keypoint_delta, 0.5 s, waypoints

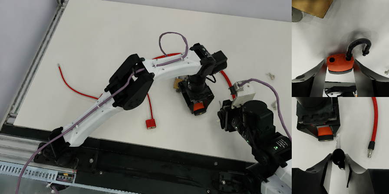R 263 756 366, -21 51 83, 97 1 24, 22. L 201 853 435, 8 100 -5, 95 -6 32, 47. Camera 867, 1 87 49, 100 -1 0

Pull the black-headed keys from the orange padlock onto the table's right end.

R572489494545517502503516487 L498496499516498507483501495
